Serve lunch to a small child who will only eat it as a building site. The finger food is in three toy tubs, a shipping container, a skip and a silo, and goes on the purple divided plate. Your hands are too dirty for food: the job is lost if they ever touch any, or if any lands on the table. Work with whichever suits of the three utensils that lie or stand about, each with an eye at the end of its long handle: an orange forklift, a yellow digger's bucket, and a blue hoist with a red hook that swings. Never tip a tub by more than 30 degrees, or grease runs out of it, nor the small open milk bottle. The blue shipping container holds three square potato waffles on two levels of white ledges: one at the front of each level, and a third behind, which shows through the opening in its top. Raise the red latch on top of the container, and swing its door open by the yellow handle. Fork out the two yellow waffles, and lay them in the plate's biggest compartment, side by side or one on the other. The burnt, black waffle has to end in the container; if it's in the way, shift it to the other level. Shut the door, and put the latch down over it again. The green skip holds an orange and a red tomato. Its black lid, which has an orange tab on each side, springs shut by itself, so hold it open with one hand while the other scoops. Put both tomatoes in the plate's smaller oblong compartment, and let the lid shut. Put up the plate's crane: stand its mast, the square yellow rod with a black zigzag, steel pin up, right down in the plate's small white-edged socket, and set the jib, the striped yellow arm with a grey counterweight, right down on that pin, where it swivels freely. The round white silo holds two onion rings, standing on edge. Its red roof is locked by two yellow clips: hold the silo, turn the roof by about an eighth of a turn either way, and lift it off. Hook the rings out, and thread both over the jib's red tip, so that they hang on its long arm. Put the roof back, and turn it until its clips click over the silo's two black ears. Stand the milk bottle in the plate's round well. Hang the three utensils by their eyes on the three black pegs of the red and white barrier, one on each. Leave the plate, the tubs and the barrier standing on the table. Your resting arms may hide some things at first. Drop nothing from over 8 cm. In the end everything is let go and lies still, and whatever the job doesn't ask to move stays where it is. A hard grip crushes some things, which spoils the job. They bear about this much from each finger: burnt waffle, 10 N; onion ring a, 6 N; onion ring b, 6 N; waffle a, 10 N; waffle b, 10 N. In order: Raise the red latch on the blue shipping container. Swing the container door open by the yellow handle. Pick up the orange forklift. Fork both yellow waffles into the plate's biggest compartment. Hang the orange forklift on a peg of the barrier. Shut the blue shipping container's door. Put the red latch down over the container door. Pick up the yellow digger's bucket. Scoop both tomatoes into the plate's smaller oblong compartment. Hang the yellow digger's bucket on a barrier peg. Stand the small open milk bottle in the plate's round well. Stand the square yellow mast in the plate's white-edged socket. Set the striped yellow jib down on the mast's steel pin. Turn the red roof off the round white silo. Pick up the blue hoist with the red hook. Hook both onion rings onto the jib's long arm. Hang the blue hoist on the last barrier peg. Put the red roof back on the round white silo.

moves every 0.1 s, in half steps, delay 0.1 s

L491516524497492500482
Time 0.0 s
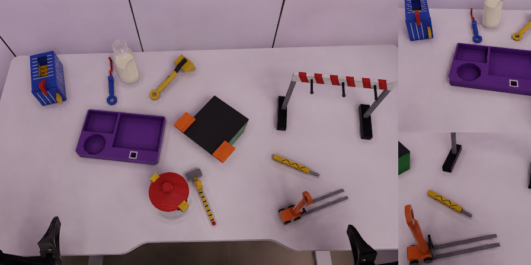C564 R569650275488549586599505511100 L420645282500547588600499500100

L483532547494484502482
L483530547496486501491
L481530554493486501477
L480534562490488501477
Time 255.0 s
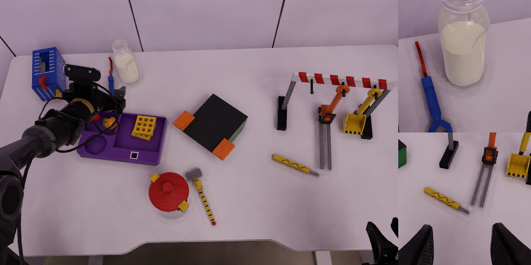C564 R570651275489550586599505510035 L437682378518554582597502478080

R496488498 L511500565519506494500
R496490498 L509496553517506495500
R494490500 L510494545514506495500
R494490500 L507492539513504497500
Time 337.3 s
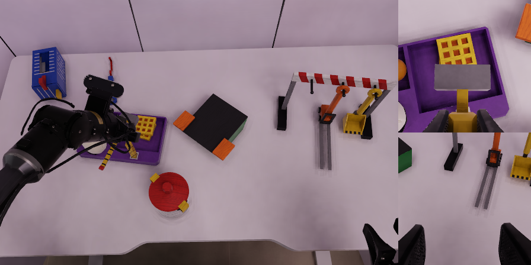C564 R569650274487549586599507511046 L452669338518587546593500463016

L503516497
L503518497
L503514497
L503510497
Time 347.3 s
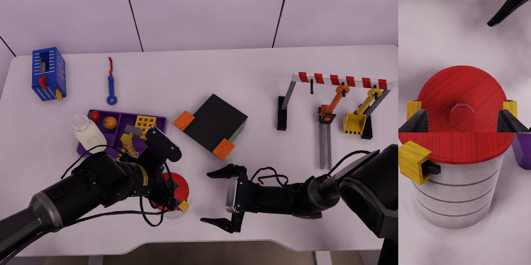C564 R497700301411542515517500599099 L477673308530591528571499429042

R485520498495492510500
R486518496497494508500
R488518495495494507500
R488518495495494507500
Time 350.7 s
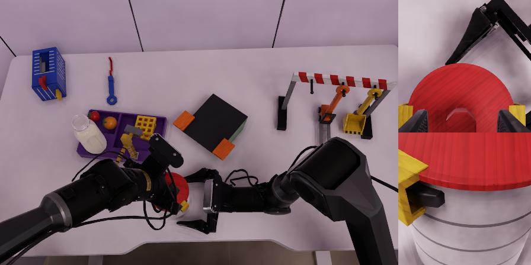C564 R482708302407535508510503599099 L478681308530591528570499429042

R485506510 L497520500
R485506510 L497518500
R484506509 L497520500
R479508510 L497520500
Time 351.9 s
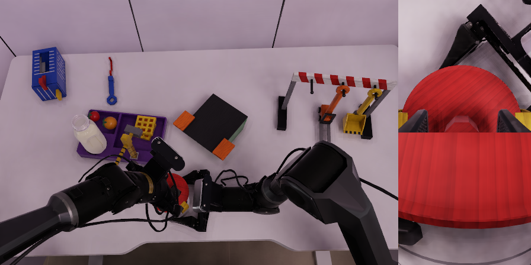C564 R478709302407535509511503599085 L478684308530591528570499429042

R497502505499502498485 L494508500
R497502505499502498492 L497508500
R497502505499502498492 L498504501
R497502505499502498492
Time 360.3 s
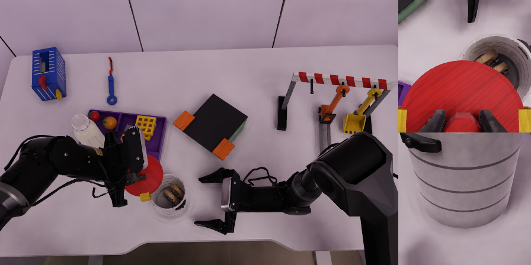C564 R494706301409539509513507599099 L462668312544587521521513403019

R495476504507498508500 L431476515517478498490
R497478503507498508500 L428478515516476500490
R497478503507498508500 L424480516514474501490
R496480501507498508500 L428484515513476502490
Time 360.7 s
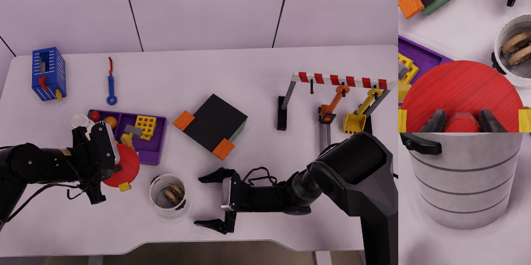C564 R494706301408539509513507599099 L450663315541584537534523409019

R497478503507498508500 L425490518510476502490
R496478501507498508500 L419496517507474502490
R496480501507498508500 L415500518505472503490
R496480501507498508500 L415512518500472503490
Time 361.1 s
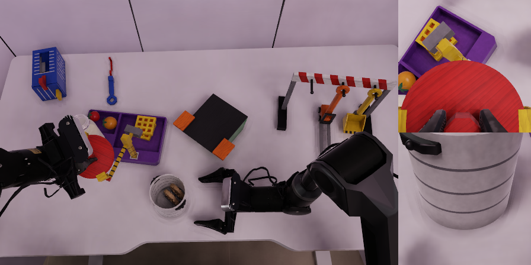C564 R494706301408539509513507599099 L437660319533582547547529417019

R496478501507498508500 L415522518494474502490
R496478501507498508500 L415528521492474499490
R496480501507498508500 L444522515493484498490
R496478501507498508500 L445526516490486498490
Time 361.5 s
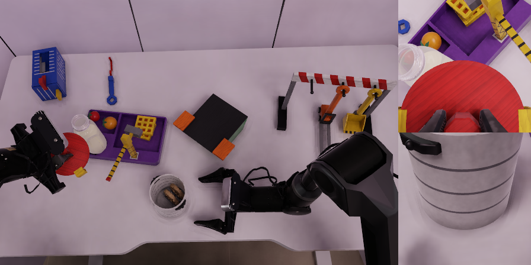C564 R494706301408539509513507599099 L424663321525584549558527424019

R496478501507498508500 L439534519489484496490
R496480501507498508500 L426544522486482496490
R496478501507498508500 L447534515490488498490
R496478501507498508500 L448538516489488496490
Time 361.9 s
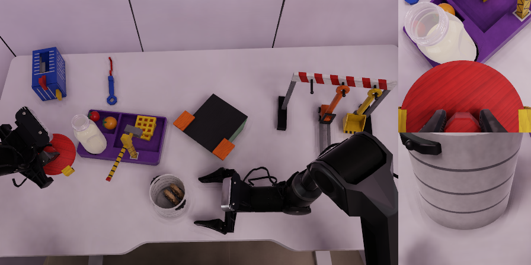C564 R494706301408539509513507599099 L414669324523587544565520427019

R496478501507498508500 L442546519488488495490
R496478501507498508500 L431556521485486492490
R497478503507498508500 L449542515489490494490
R497482503505498506500 L449542515490490495490
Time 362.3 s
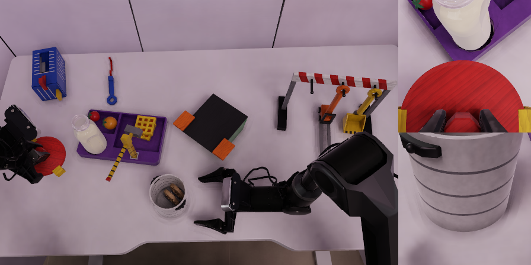C564 R494705301408538509512506599099 L406675326523589539570513430019

R498490501 L444548515489490494490
R498492501 L432558517488490492490
R500492500 L450544512492492494490
R500494500 L450544512495494494490
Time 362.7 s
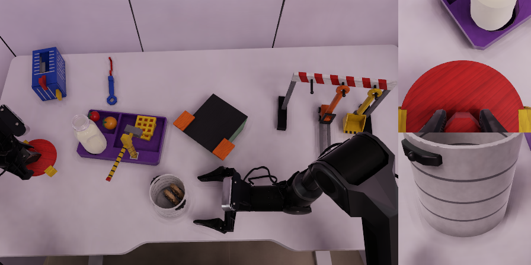C564 R494704301408537509512505599099 L397683329525590535574506433019

R500494500 L444548515495492494490
R500494500 L432558517493492495490
R500494500 L435568514493492495490
R500494500 L441574515496492495490
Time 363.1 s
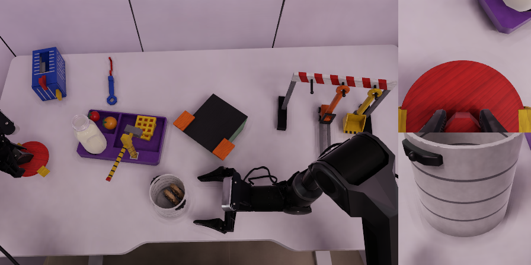C564 R494704301407537509512505599099 L388692331528591532576500435019

R498494501 L461570507
R498496501 L477562504
L487546501
L495540497
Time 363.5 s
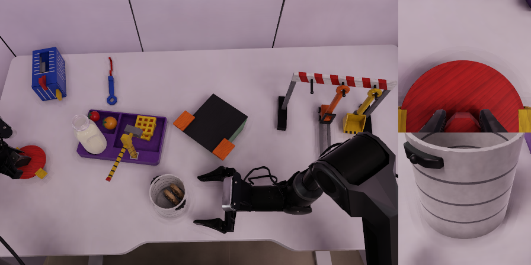C564 R494704301407536509512505599099 L384699333527590533577500436019

L496530493
L498522491
L499516490497500500526
L499516490497498500526
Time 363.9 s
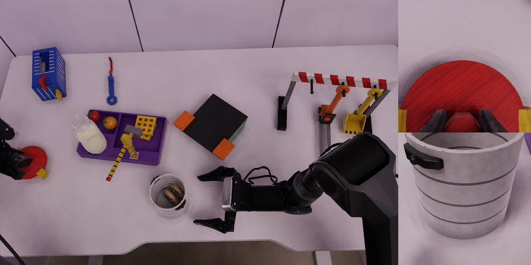C564 R494704301407536509512505599099 L384701334527590533577500436033

L499516490497498500520
L499516490
L501516489
L501514489
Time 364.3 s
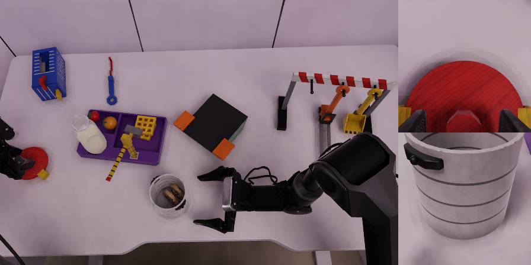C564 R494704301407536509512505599099 L384702334526590533577501437044

L501512492
L495492486
L490476479
L489466475
L491472481
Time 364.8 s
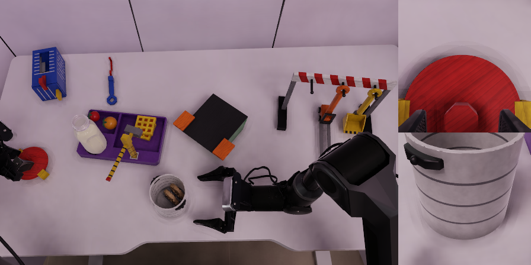C564 R494704301407536509512505599099 L383699332527590533578500437044

L492474485
L491476487
L491476487
L491478487
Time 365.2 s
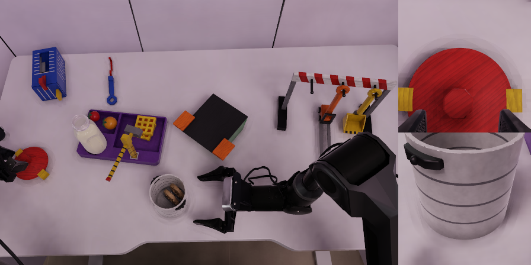C564 R494704301407536509512505599099 L382695330527590533578500437044

L492480488
L492480488
L492480488
L494482490
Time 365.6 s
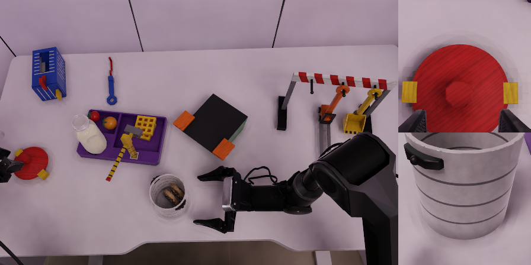C564 R494704301407536509512505599099 L381692329527590533578500437044

L495488491
L496494493
L498496494
L496498495
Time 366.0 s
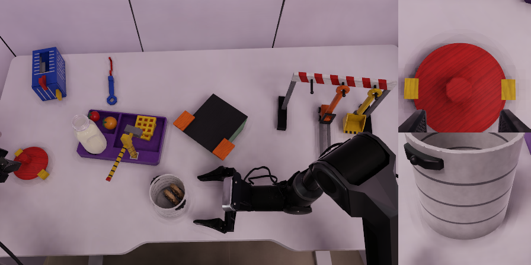C564 R494704301407536509512505599099 L381691329527590533578500437044

L496498495
L498498494
L498498494
L498498494
L498498494
L498498494
L496498495
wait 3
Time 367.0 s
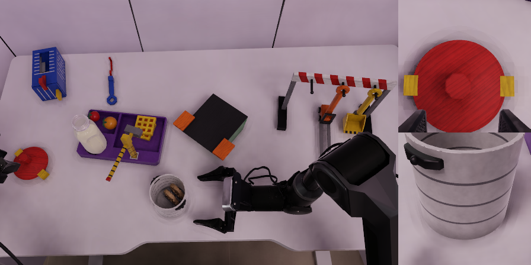C564 R494704301407536509512505599099 L381691328527591533578500437044

hold
L517488522496496498500
L535478543493492498500
L535480543495492497500
L543478550495490497500
L547474554495488497500
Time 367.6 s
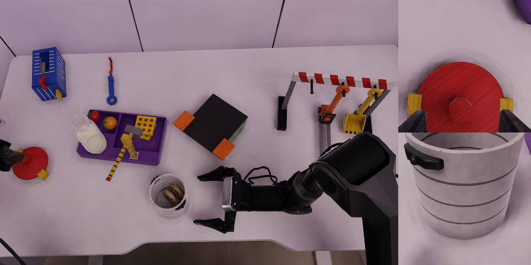C564 R494704301407536509512505599099 L385687334526591531581497441044

L554470562493484498500
L540480542496488498500
L541484544496486498500
L545486551493486498500
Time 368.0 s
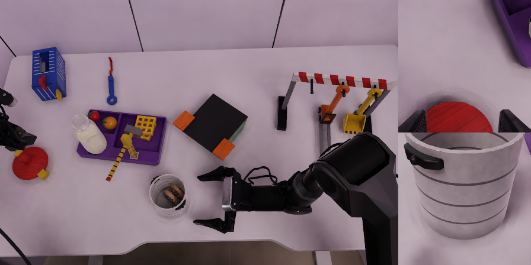C564 R494704301407536509512505599099 L391683343524592531585495448044

L554482564493482498500
L540492545495486497500
L541502544493484498500
L548506551493482498500
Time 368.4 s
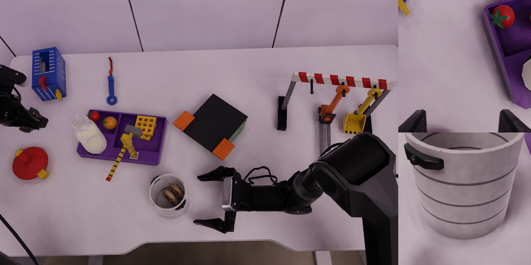C564 R494704301407536509512505599099 L398680351522593531589494456044

L557504562492476499500
L562510568492474499500
L561518566492472499500
L557524562492472499500
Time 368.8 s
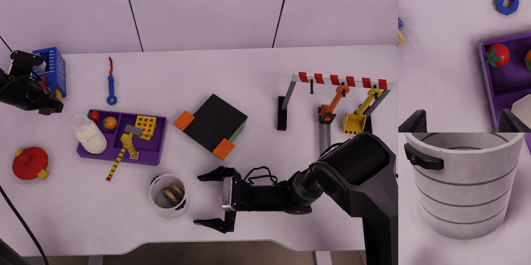C564 R494704301407536509512505599099 L407680362518594529595492469044

L557530562493472501500
L557536562493472504500
L558538561494472505500
L557544559497470505500
